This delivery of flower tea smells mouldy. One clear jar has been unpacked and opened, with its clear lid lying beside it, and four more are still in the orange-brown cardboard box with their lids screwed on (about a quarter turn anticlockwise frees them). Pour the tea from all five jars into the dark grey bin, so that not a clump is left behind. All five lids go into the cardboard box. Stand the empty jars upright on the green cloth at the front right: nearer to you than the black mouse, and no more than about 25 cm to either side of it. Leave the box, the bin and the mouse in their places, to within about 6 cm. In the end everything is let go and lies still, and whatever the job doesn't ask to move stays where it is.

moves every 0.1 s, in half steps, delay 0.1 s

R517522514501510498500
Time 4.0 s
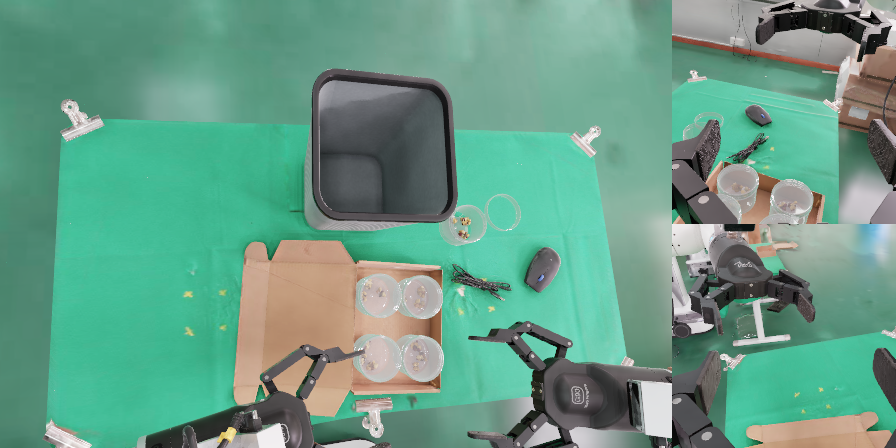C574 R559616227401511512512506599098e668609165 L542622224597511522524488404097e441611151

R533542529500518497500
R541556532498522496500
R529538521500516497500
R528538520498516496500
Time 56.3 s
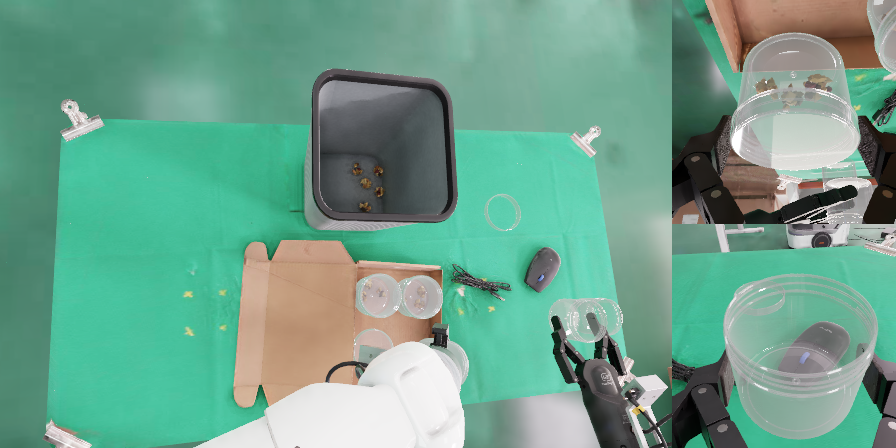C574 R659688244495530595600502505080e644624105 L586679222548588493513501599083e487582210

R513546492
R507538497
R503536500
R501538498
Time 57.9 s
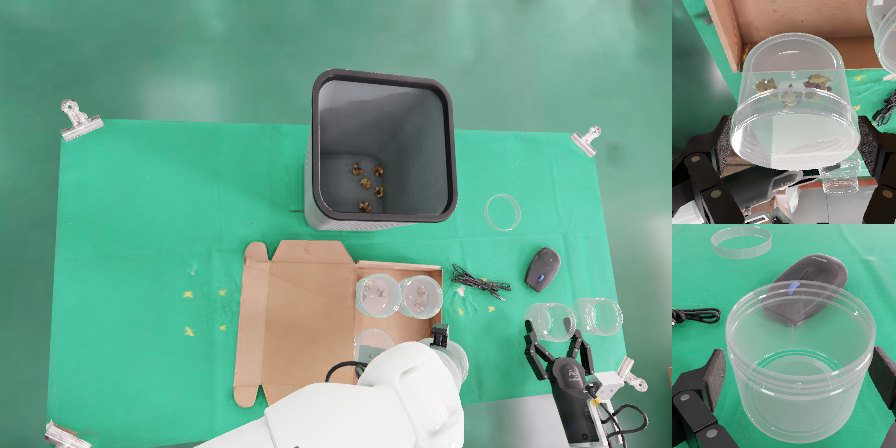C574 R661707242497531595600500503095e639635119 L586679222548588493513501599083e487582210

R501504496
R502506494
R502504497
R502504497
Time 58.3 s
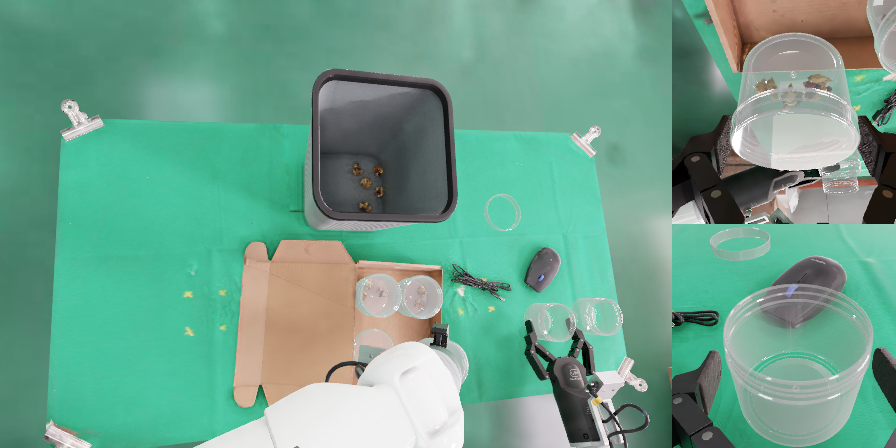C574 R661707242498531595600500503097e639634117 L586679222548588493513501599083e487582210

R502504497
R501504496
R501504496
R502504497
R502504497
R502504497
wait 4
R500482476 L498494503501504498490
R501462454 L496490509502506497490
R504456439 L495486514503504495490
R503450451498498499500 L495486511503506495490
R503438465500492500500 L496486509503506495490
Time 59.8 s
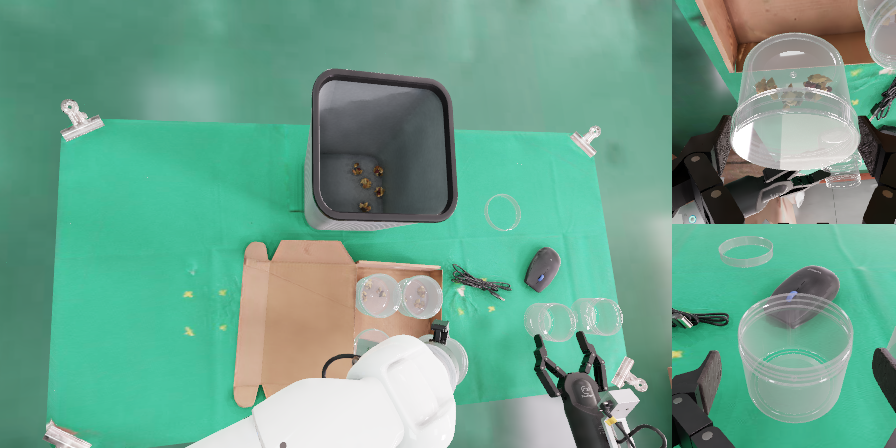C574 R661700235497531595600499504097e640629108 L585677224549587493518498598083e485582209

R505434472500490500500 L496486509502506497490
R496430485500482497500 L495486511503506495490
R483430496498472496500 L495482514505506493490
R486444502498476496500 L495486511503504495490
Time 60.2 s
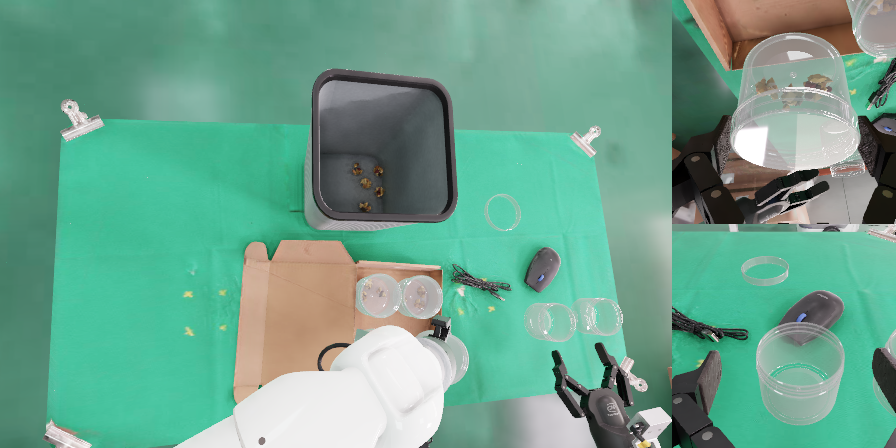C574 R660687230487532594599499514097e647619101 L584675226552585493523495597083e483582209

R475464504496474495500 L495488511502506497490
R455478505496468495500 L495484511503510495490
R445478508497462493500 L495480514505508493490
R441476510497462493500 L494480515505508493490
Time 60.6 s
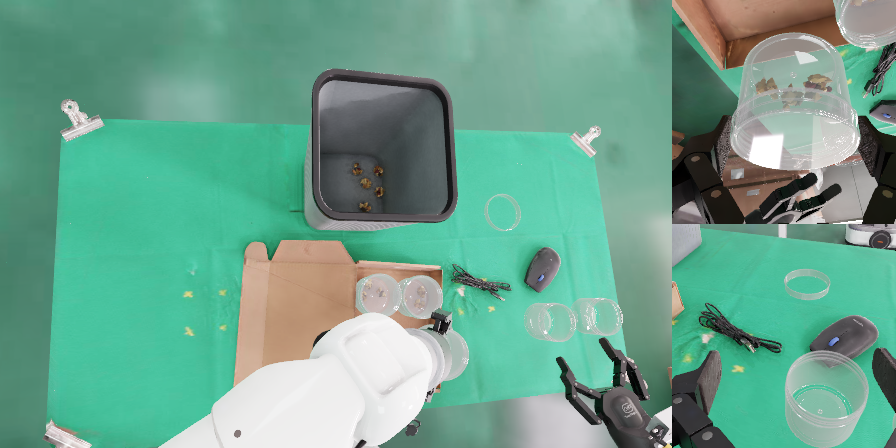C574 R653680231469534589594497534097e659611106 L582672228554584492528491595083e482582208

R437474512497462493500 L491480516505508493490
R435476512499462492500 L492480514505508493490
R435476512499462492500 L492480514505510493490
R435476512499462492500 L493480517505508493490
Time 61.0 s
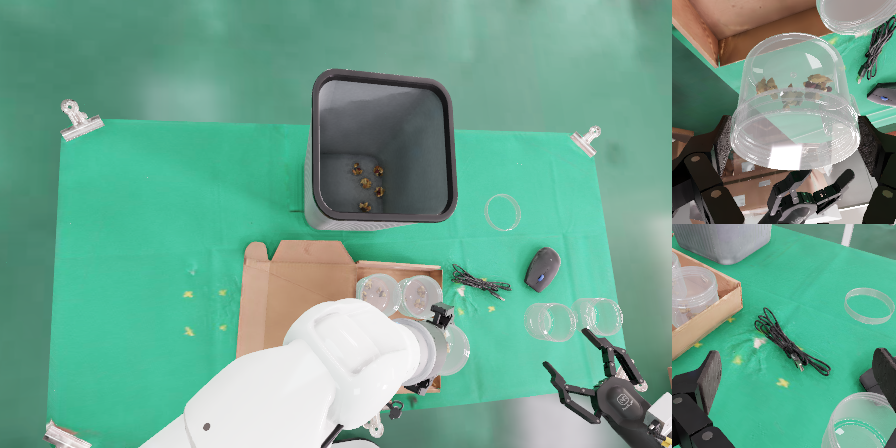C574 R640675232448538577582494558097e669606118 L581668231557582491535486593083e480582208

R435474512500462493500 L494480515505508493490
R435474512500462493500 L495480514505510493490
R433472514501464491500 L494480515502508494490
R432470516501464491500 L495478514502508494490
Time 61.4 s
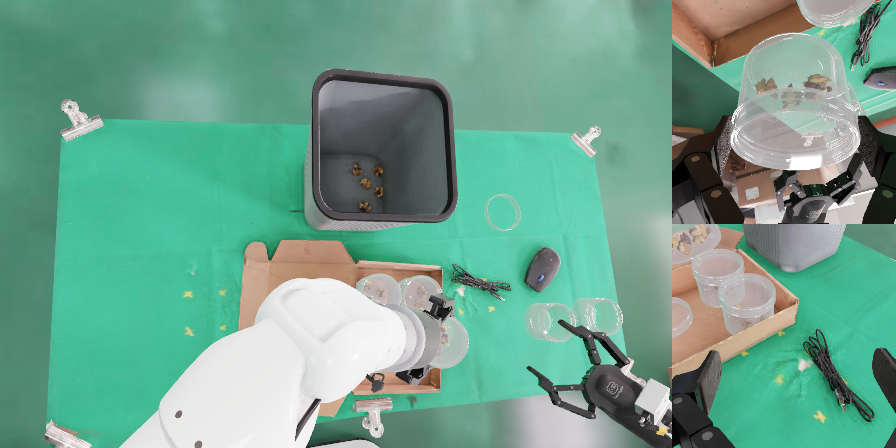C574 R626672233432542560563491577097e675603132 L579665235560580490540481590083e480582208

R459480510502478494500 L501486506502506497490
R461478514502478494500 L502486504503506495490
R442482505500470493500 L500482507505510493490
R458476514503478495500 L500486507502506497490
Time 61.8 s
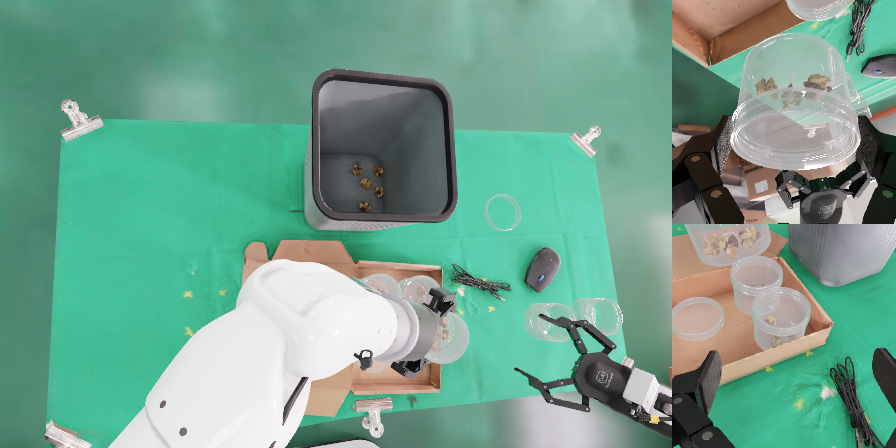C574 R615669234423546545546490588097e676601144 L578662237562578489544477587083e481581208

R460476515503478495500
R443480508500470493500 L506502492
R452474512505478496500 L505500496
R457474516505480496500e492486556 L502500497
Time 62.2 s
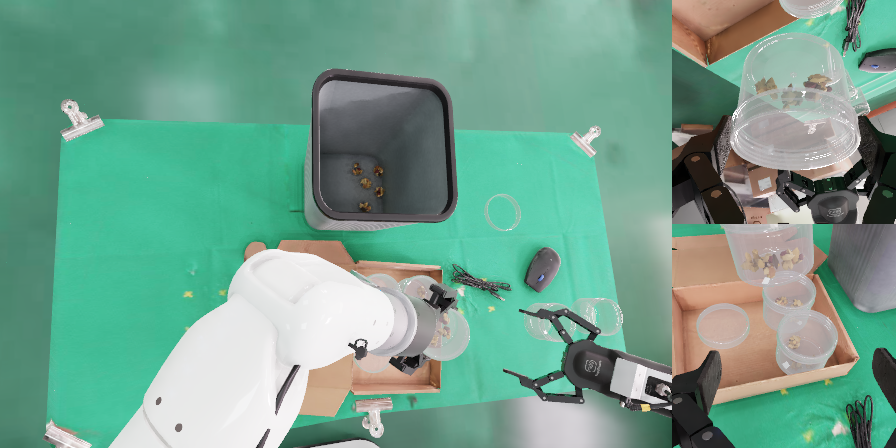C574 R606665235419549532529487595097e674601158 L577661238562578489545476586083e482583208

R453486503501476496500e488482565 L505500496
R452476512505478496500 L504500498
R470484511504488498500 L505500496
R477490505501488498500 L505500496
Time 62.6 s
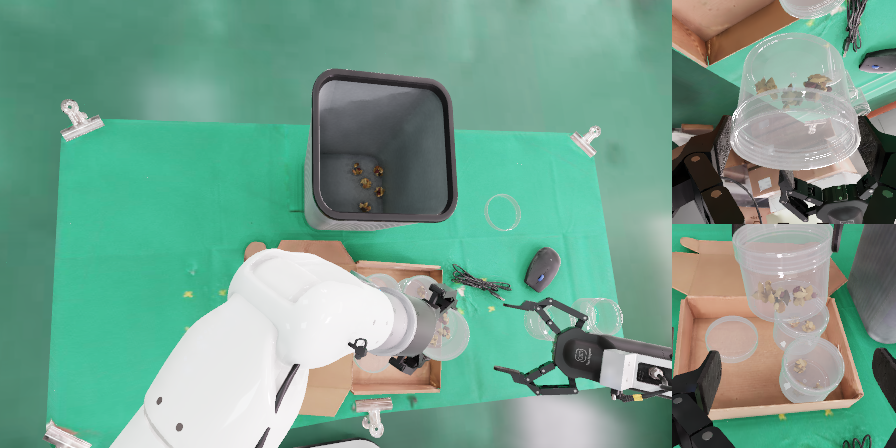C574 R598662236416551521516485598097e672598169 L577661238562578489545476586083e482583208

R476492503500488497500 L505500496
R471486506501488498500e490484535 L505498496
R478490504501490498500e493482527 L504498498
R483490507503492500500 L504498498
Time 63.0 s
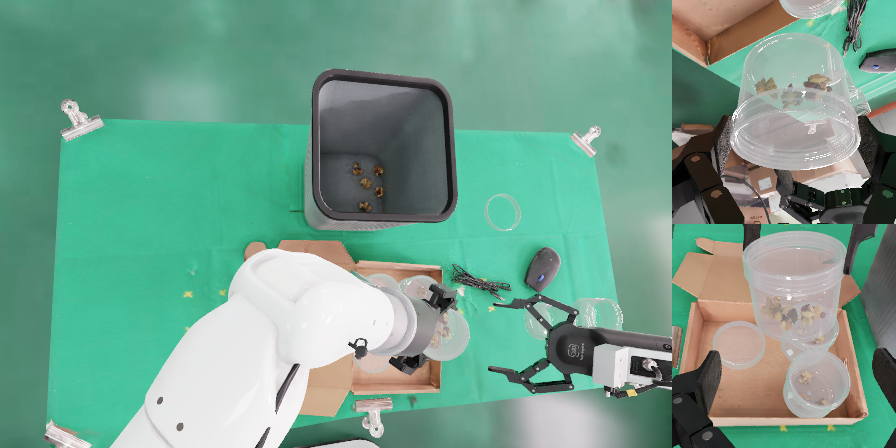C574 R594661236416552514507485599097e670597175 L577661238562578489545476586083e482583208

R481490506503494500500 L504500498
R482494502501492498500 L503500495
R483494503501492498500 L503500495
R486494502e496482519 L503498495
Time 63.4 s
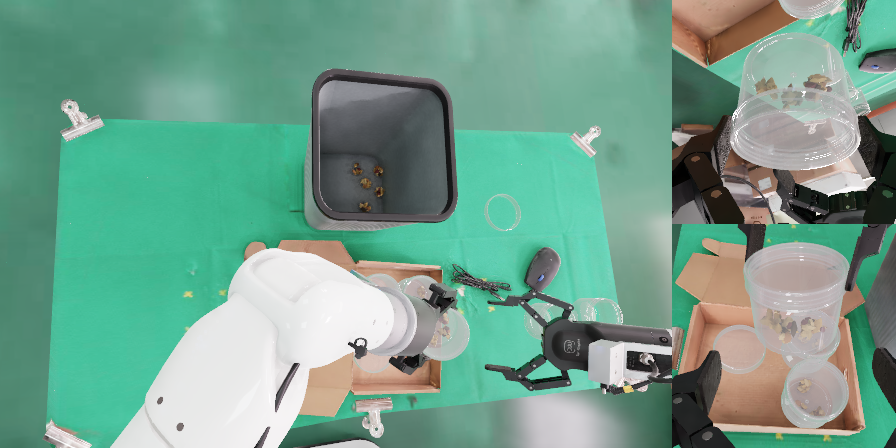C574 R591660237416553511503484599097e668595179 L577661238562578489545476586083e482583208

R492496501e501484508 L504498498
R500498503 L504498498
R499496504 L504500498
L504498498
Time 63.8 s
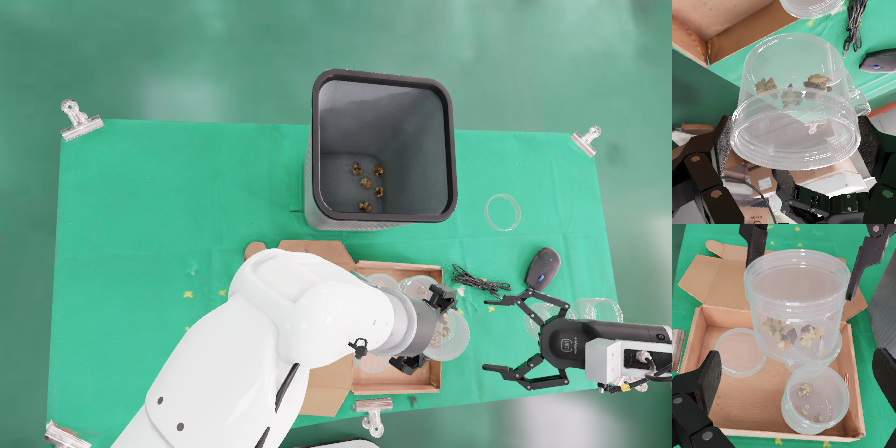C574 R590659237416553510501484599097e668593181 L577661238562578489545476586083e482584208

L504498498
L504498498
L504498498
L504498498
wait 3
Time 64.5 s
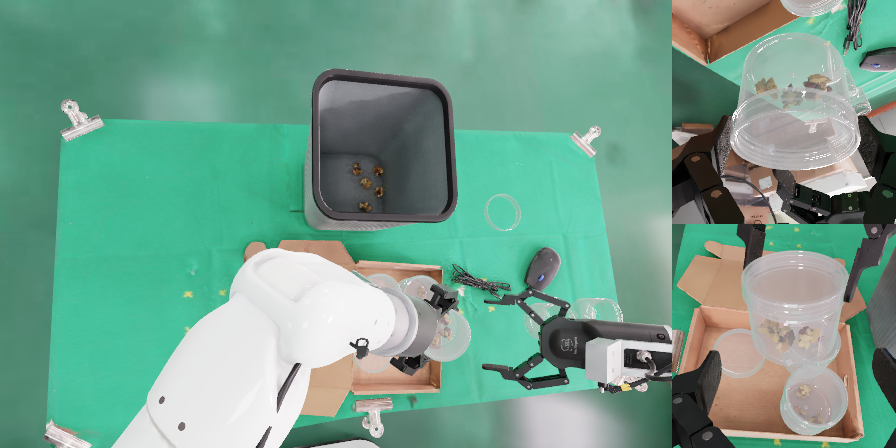C574 R590659237416553510501484599097e668594180 L578661237562577489546476586083e483584208

hold
R473514503
R447528506
R443532501
R450530501
R452530502
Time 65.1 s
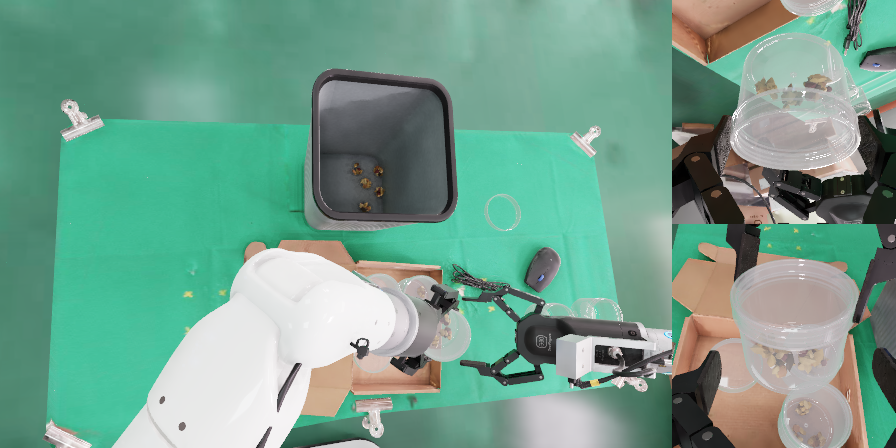C574 R582664238416553510501483599097e667597180 L578661237562577488546476586083e483584208

R458528500
R468524497e493506507
R485514497498498499465e498498506 L500500500500500500505
R494504498500498500465
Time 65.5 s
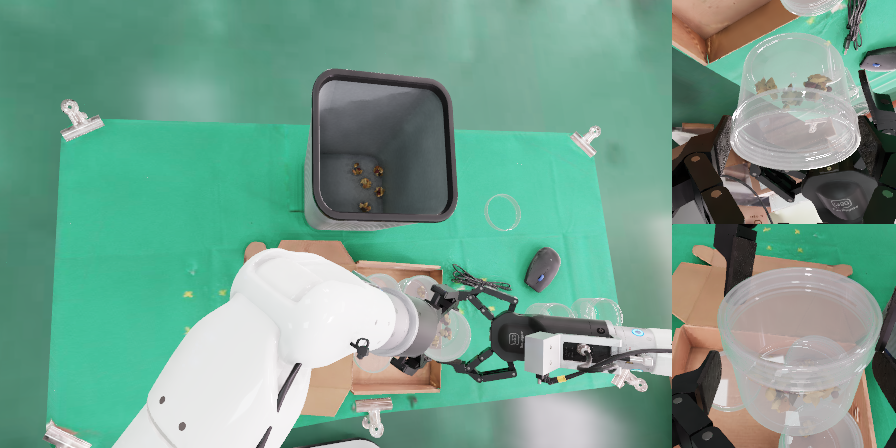C574 R575668238416553510501484599093e666599180 L578661237562577488546476586083e483584208

R498498503500500500473
R498500499499500502484
R498500499499500502484
R498500499500500500484
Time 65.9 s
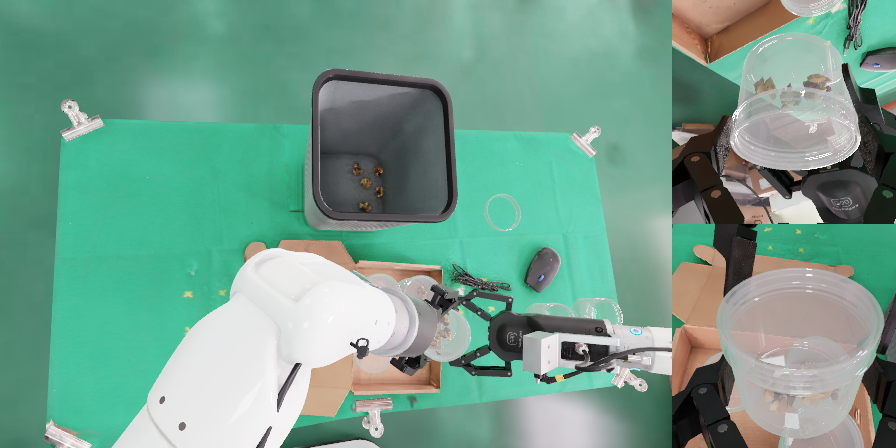C574 R574668239416553509501484599079e666599181 L578661237562577488546476586083e483583208

R501502498496502492490 L500502500504496508514
R503502495492506484490 L500502500508494516500
R507498497492504480490 L498498503513498519496
R513500499492504480490 L494500505513496519489
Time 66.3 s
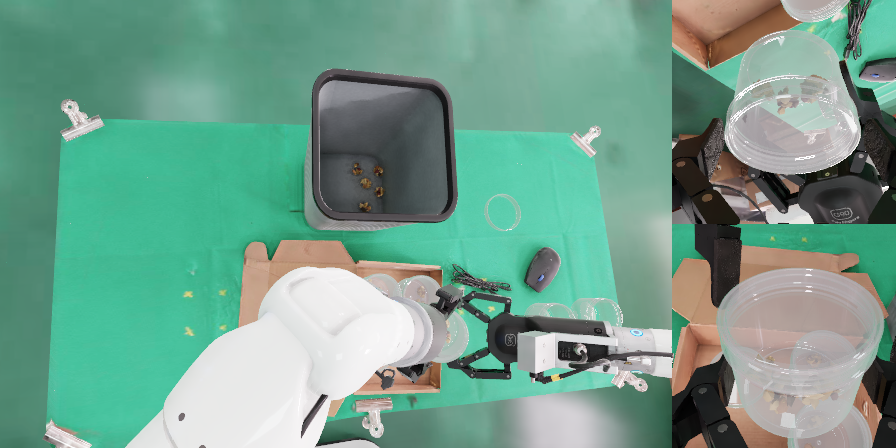C574 R574669238420559509502489599079e667596181 L578661237557582493544477587093e483581209

R510500503492504480490 L498498503513496519490
R508500499491504479490 L499498502512498521500e520444510
R504500501498502486490 L500498503510500514483e515456506
L500496503507502505483
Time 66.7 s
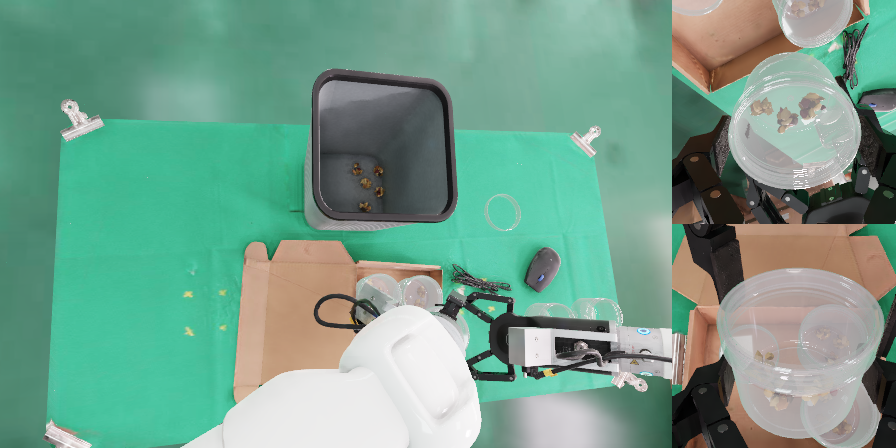C574 R576669237429570507505495600079e668590183 L577661238546589501544477587083e485574210

L501498498502502501484
L500500497500502500485
L500500497500502500485
L501500496478460499490
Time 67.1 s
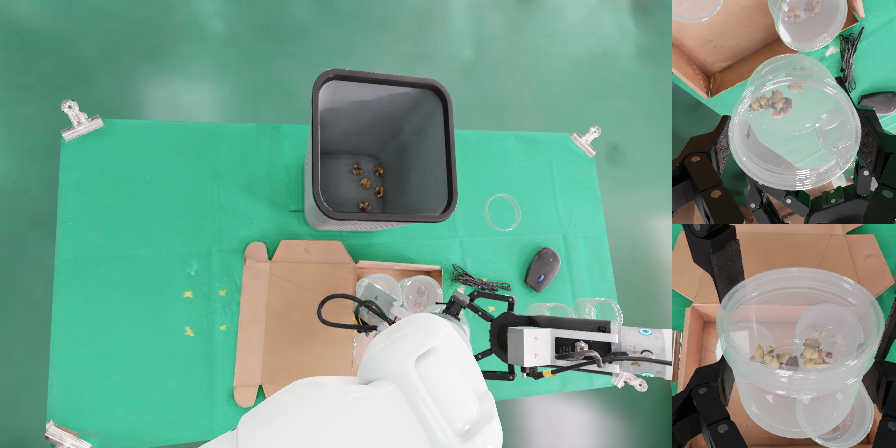C574 R576668238430571508505494600079e668589183 L577661238544590502545476586083e486572210

R502502497 L500500497458420497490
R502502501 L502500501454408496490
L500498503455408497490
R502504501 L500498503454408499490
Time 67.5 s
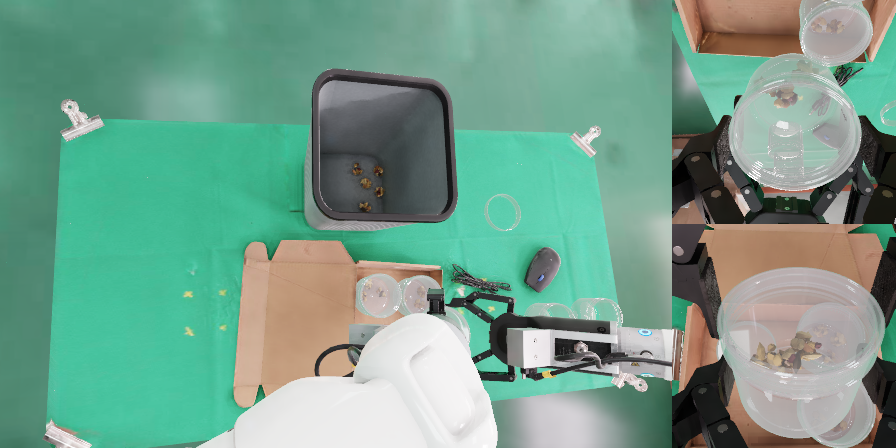C574 R576669237430571508505494600079e668589183 L577661237545589501491504600083e485572210

R503504500 L500496503454410499490
R503508500 L499498504455408497490
R506510499 L499498504455408497490
R504508498 L492486504476448500490
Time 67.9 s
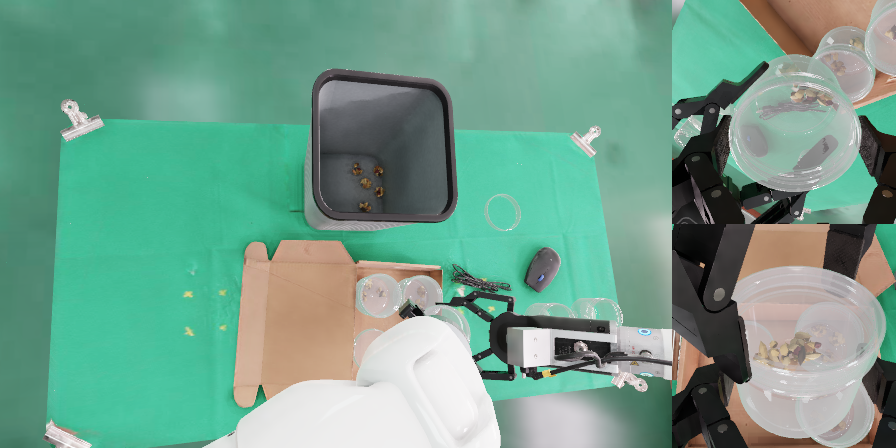C574 R577669238430571508505493600079e668590183 L578661237545589500431535564082e485570210

L487476505496488499490
L479480505
L473488503
L474494501
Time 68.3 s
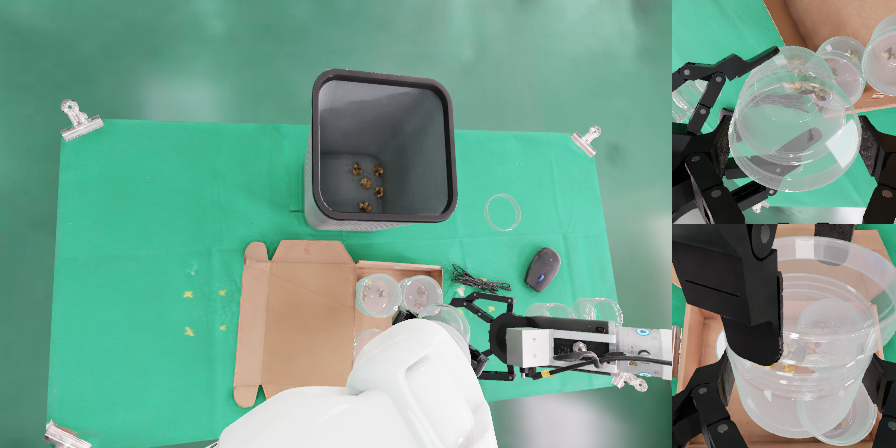C574 R577670237430571508505494600079e668590183 L575658237546589501424539551082e483568210

L479494502
L483496500
L483496500
L483494500
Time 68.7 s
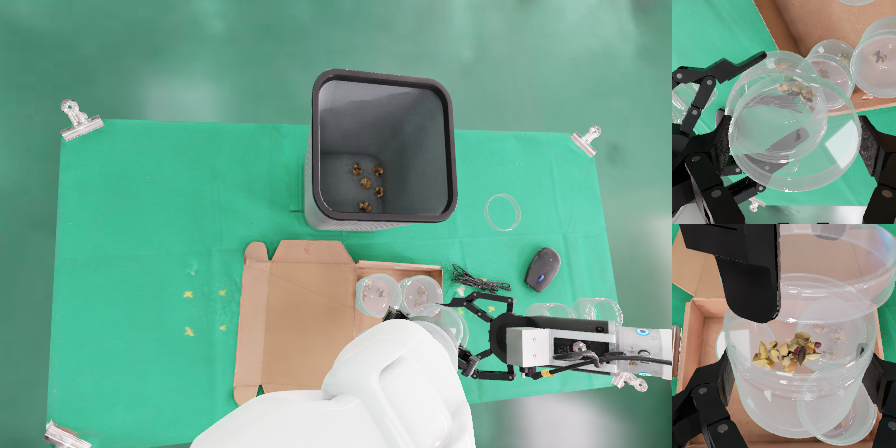C574 R577670238430571508505494600079e668590183 L572657237546589501423539551082e480567209

L484494498
L490496500
L494500501
hold
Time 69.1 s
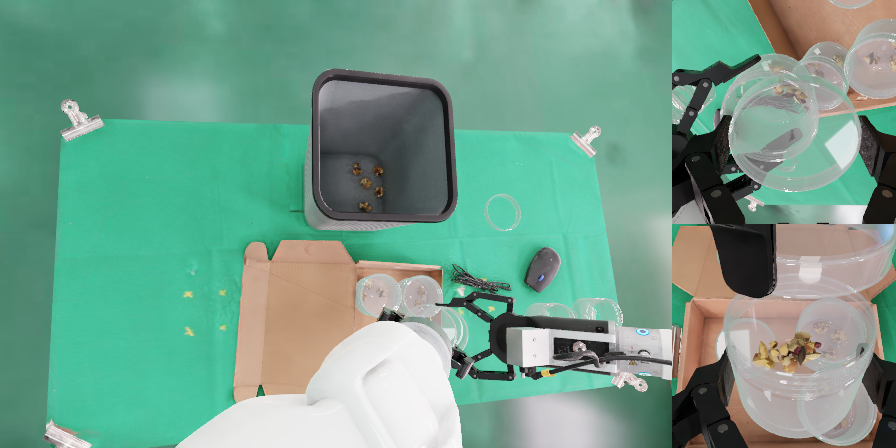C574 R577670238430571508505494600079e668590183 L570657237546589501423539551082e478567208

hold
R517482500499502502490 L497500500520540502490
R536466501 L497500500542582503490
R553456518497510508490 L500500500542584503490
R555454530495516514490 L501502498536574501490
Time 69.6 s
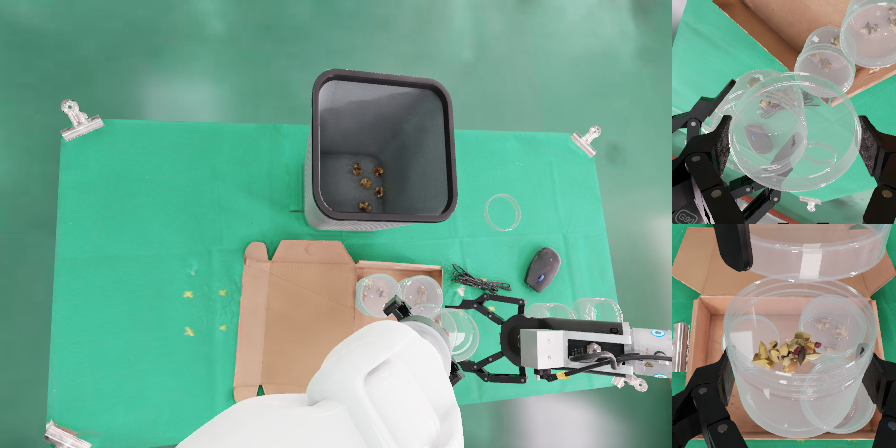C574 R581666237429570507506495600079e669588182 L569656238545589501449524583082e478568208

R550464526495516511490 L501502498529558501490
R530460527495516514490 L495532487514536505490
R516450533496520517490 L491558474506526509490
R513454534494520515490 L490566469503522510490
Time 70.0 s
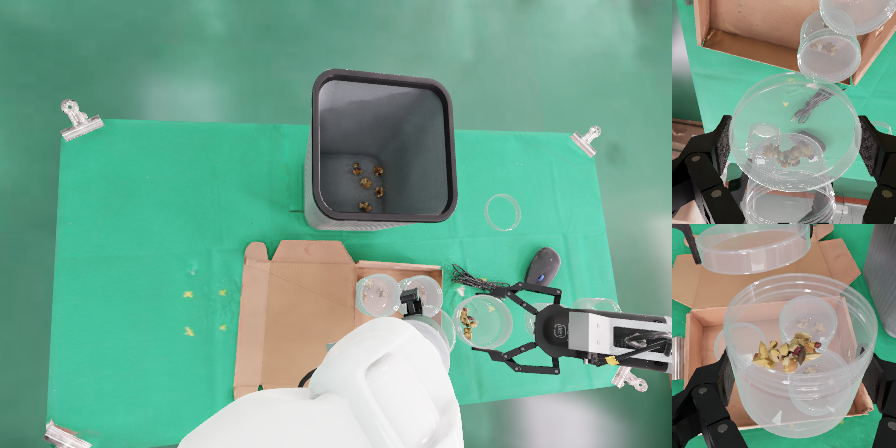C574 R589658243423563513517500598079e671587180 L569659237544590500483508598082e479570209

R500450534494518515490 L492564470503522510490
R486442537494520515490 L492568470505522511490
R480440538497518515490e512484487 L493566468505522511490
R478446534497516515490 L493564468503522510490
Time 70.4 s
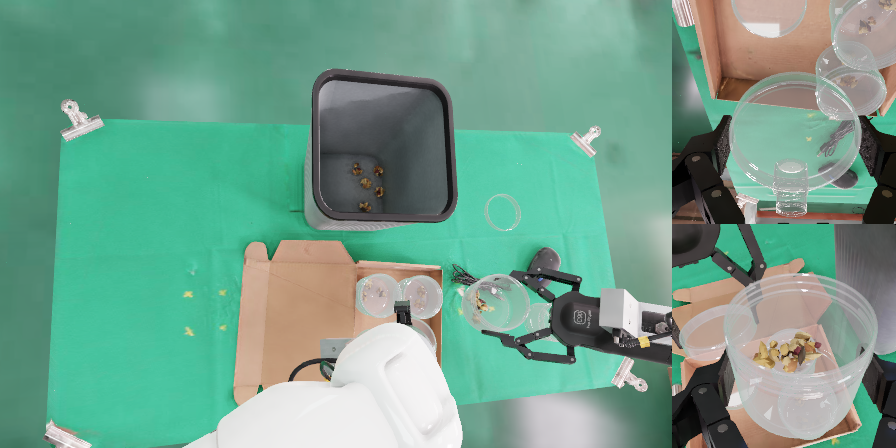C574 R587647249419555521530508595079e672586178 L567672232537593497498503600082e482575209

R473446537494518515490 L493564473503520510490
R468442538497518515490 L492566470503520510490
R465446539497516515490 L495560477503516507490
R464452540497516515490 L498554482501510506490
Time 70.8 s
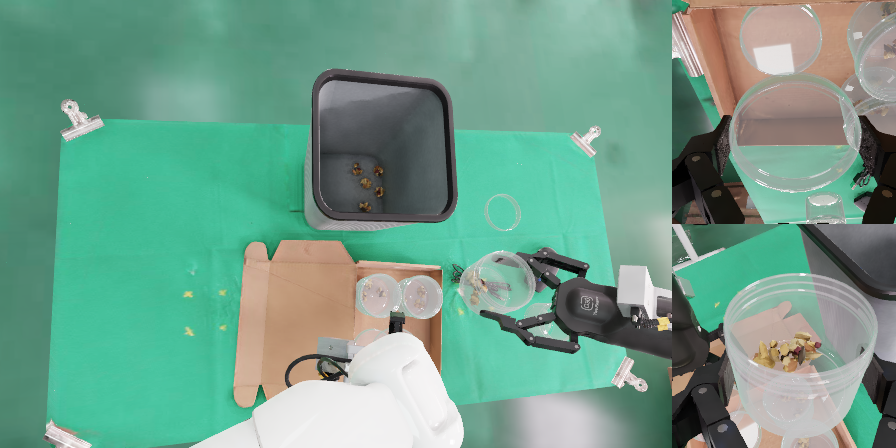C574 R581636257417547529540515590079e673585176 L565684227531595496512501599082e486581210

R460452543497516515490 L498552486500508503490
R457458543497514515490 L498546489
R456460547497514515490 L496542495
R453464545496514517490 L497538498
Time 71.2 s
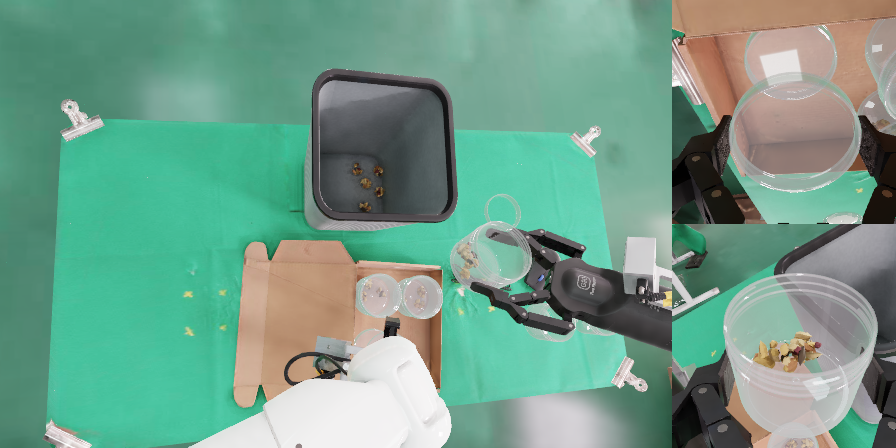C574 R573627266416539537548523585079e673586176 L565693225529596495517500599082e487586209

R450468546497514515490 L497536498
R450476550497514515490 L499536494
R448478552498512516490 L498536496
R450482550497512515490 L498538496
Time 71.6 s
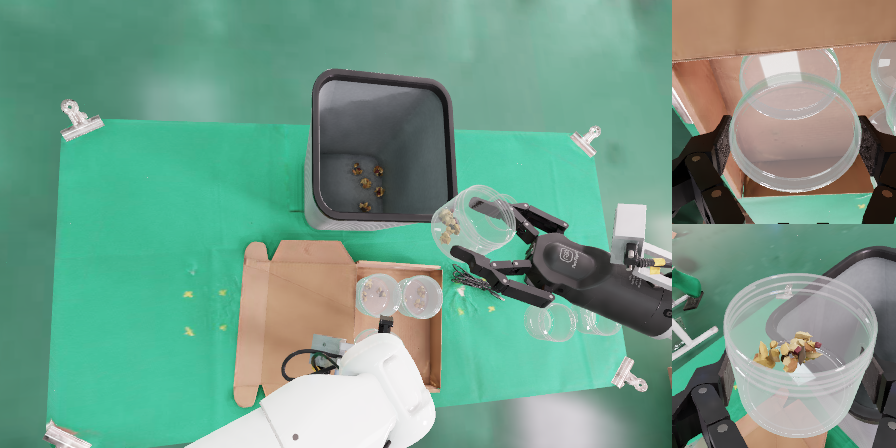C574 R563621276416530545553531579079e670589179 L564700226529596495516500599082e488590208

R448482552497512515490 L498538496
R448482552500510514490 L499536494
R448486552498510516490 L499522494
R447488553497512515490 L499510494
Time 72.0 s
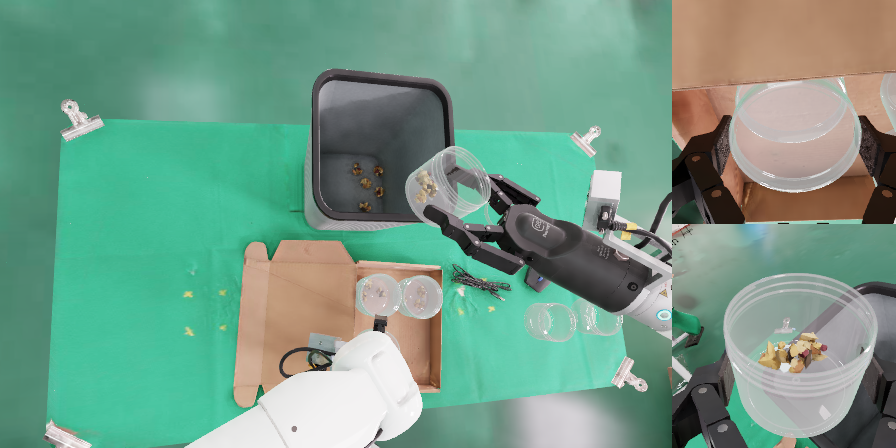C574 R553617286417522551556538574079e665593185 L564706225529596495516500599082e488594207

R449486554497512515490
R446484552500510514490e453538531 L498502499499500502514
R447486553498510516490e446542530 L498502499499500502510
R446488552498510516490 L500502497500502500507
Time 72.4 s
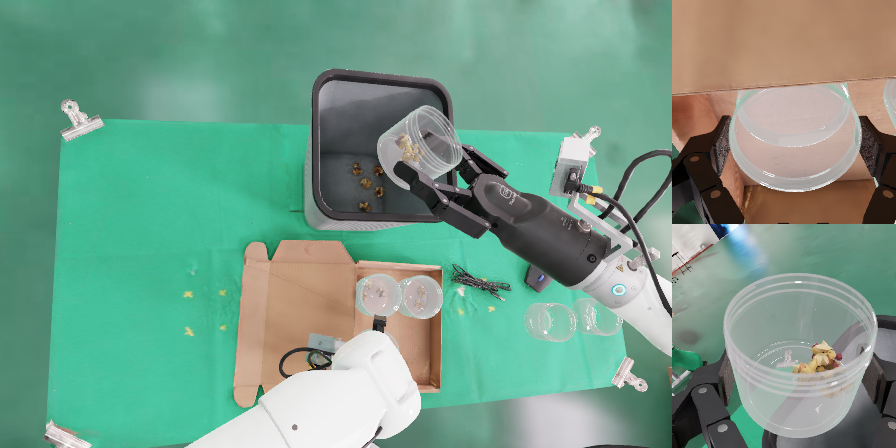C574 R544615298420515558557546568079e658599190 L564707225529596494516501599087e489594207

R466492530463510538490
R486494510425510560490
R502500504413510566490 L497478498
R504492505416510563490 L498454499
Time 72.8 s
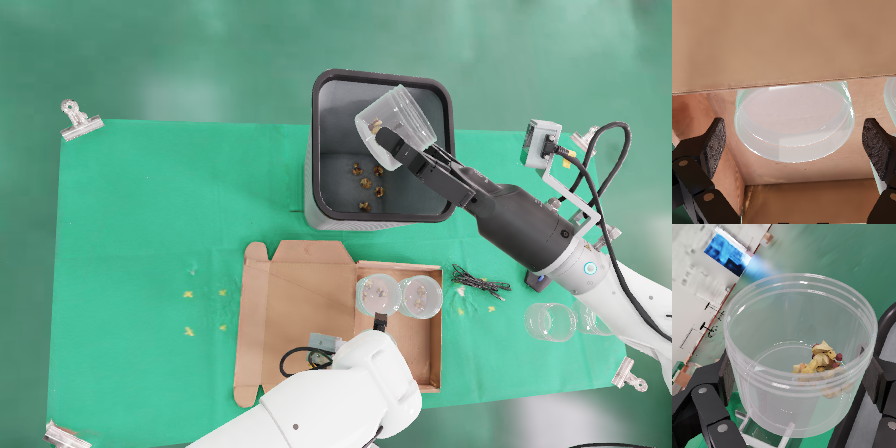C574 R537614302420510559541582540079e652602194 L564707225529596494517501599092e489593207

R507496505422510557490 L500432507502498501500
R507494505432508550490 L499424512502496501500
R505496503446508540490 L499432512
R503494502437508546490 L498454538502482497500
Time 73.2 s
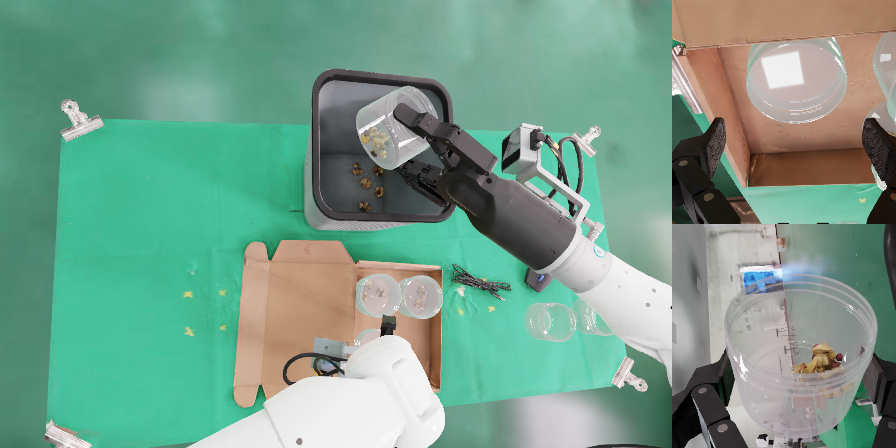C574 R538613303420511559503599486079e653598195 L564694225528596494516501599092e487587209

R502494501421508559490 L500470559501466496500
R504494505415510564490 L499482570501460496506
R505496503415512564490 L502486573502460497506
R503496502452506537490 L500494544502476497505
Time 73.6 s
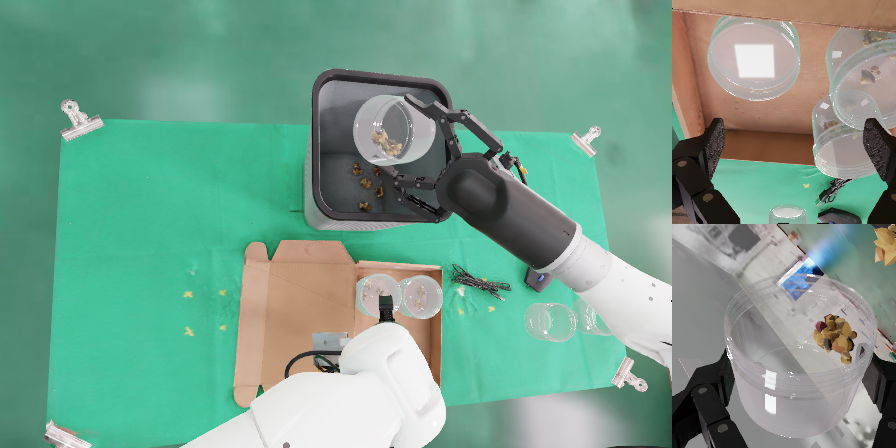C574 R538613303419510558462567436079e654596196 L565689236531595501493501600094e486584209

R503494502489502509490 L500494537502480497500
R503494502 L500494542500476497500
R500496500 L501494543501476498500
R502496501 L503496527501486498500
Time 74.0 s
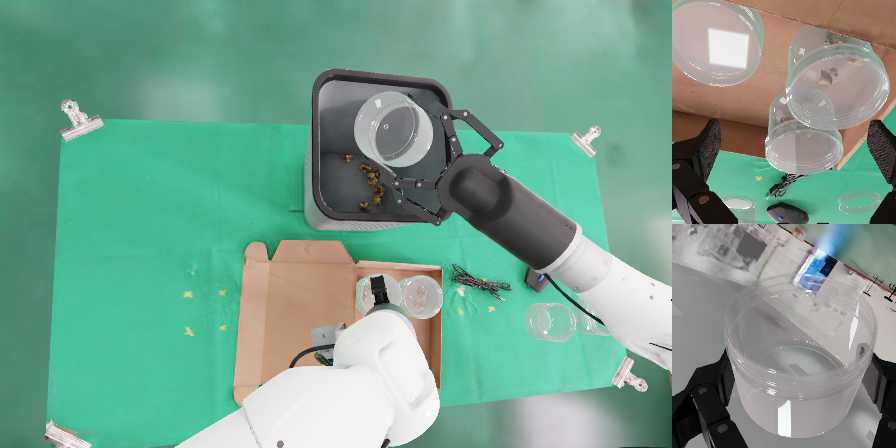C574 R538613304419509558455554429079e654595196 L564688244532594507476501597097e486583209

R502496501 L504496518501492498500
R502496501 L502498521501488498500
R502496501 L504496522501488498500
R502496501 L504496518501490498500
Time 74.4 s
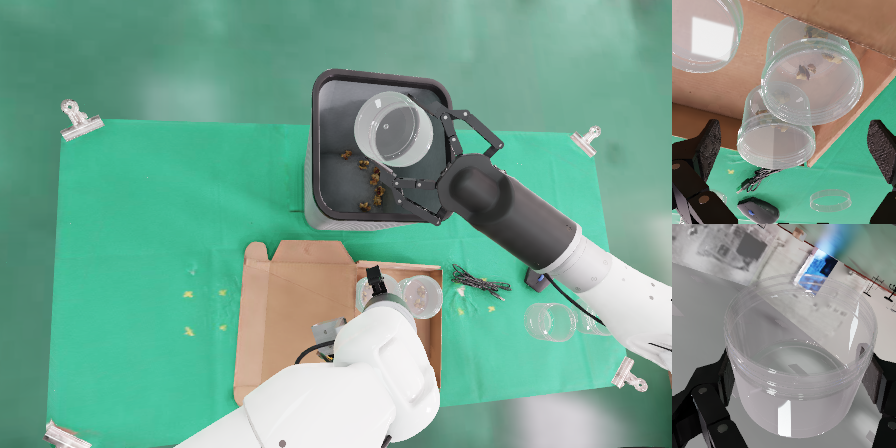C574 R538613304419509558455554429079e654595196 L565687248532594511467500595097e486583209

R502496501 L503498517500490497500
R502496501 L503498517501492498500
L501498516500490500500
L503498512500492500500
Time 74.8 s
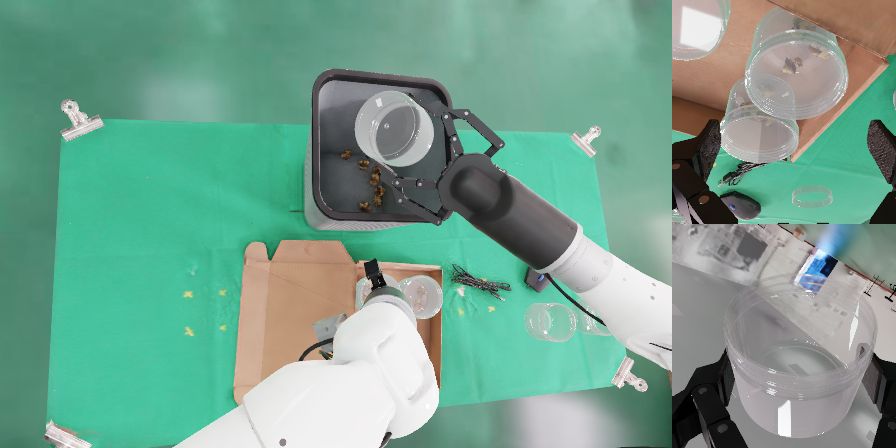C574 R538613304419509558455554429079e654594196 L565687252533594513461501592097e486583209

L503498507
hold
hold
hold
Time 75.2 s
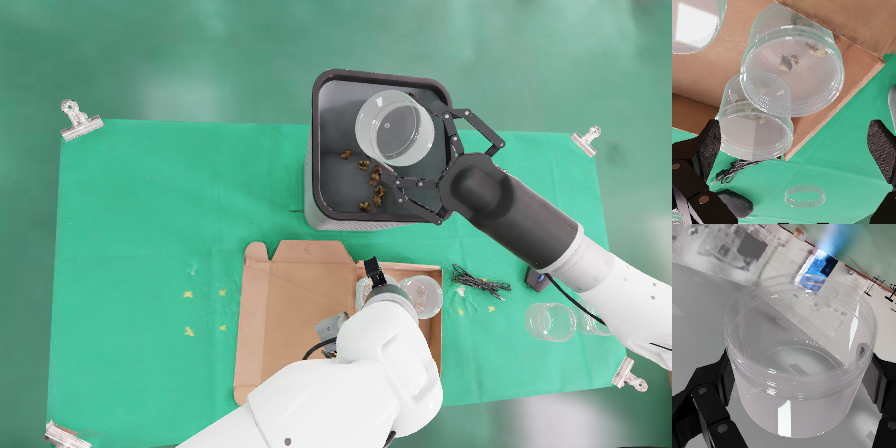C574 R539613304419509558455554429079e654595196 L565687253532594514459501591097e487584209

R500500500538496471490 L500526503
R500500500575492443490 L500554500
R500502500588490435490 L497562493
R498506499587490434490 L499552492
R497508498587490434490 L501544496
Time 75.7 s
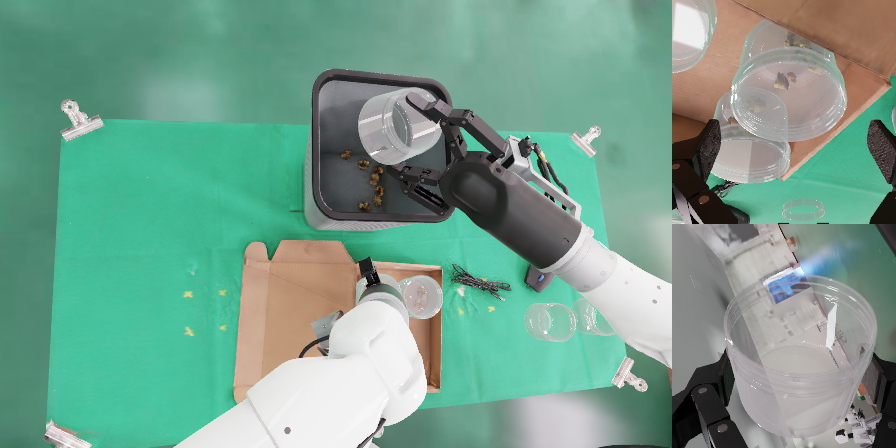C574 R539612304420510559488594468079e654597195 L565695254532593515458500591097e488588209

R497504498587490434490 L499544494
R524508487554494460490 L499528494
R552510478522500484490 L501512496
R575516478513504489490
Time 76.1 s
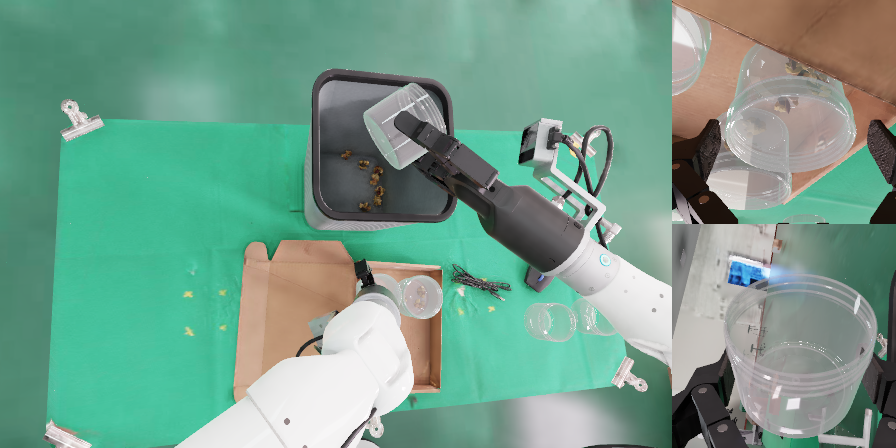C574 R541612302421510560524596517079e655600193 L565701253532594514458500591097e488592208

R550514484509502491490
R549514483506502492490 L500502497500500500469
R558512477510502490490 L500502497500500500469
R575516478513504489490 L500502497500500500477
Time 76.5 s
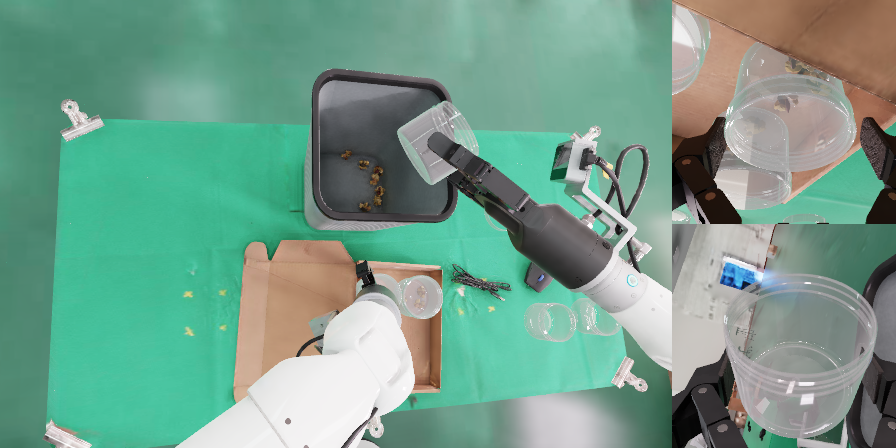C574 R552614298422510562531592523079e661601185 L565701253533593514458500591086e488592208

R550514484507502493490 L497502498500500500485
R547516482505502493490 L497502498500500500485
R558514477510504490490 L497502498499500502485
R573520476511504488490
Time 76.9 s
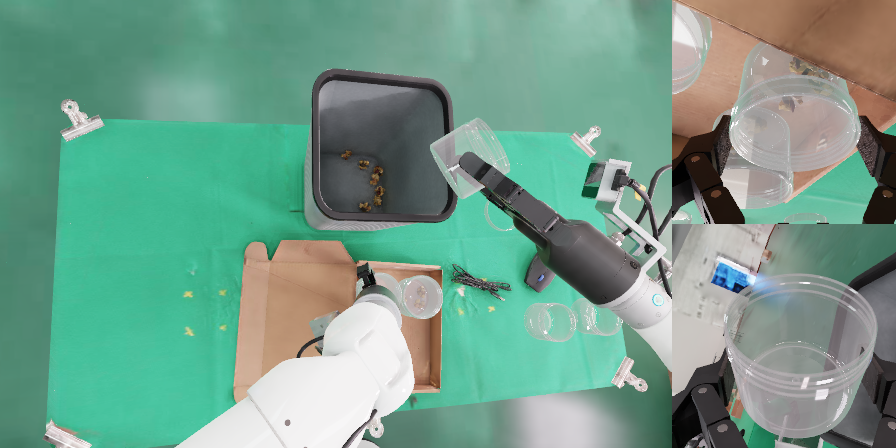C574 R563615295424510564537588529079e666602178 L565701253533593515459500591083e488592208

R547516482507502493490
R547520482507504493490
R554524472510504490490
R567532469509504487490
